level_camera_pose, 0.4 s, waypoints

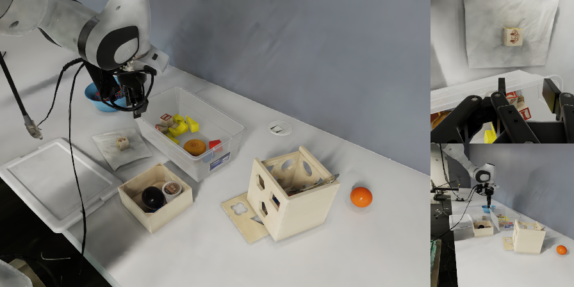R -233 509 757, -17 96 22, -52 -28 80, 46. Camera 661, 0 64 76, 100 1 0
R442627439483596522448472580046

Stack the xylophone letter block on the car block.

R457628451487598514451481585047
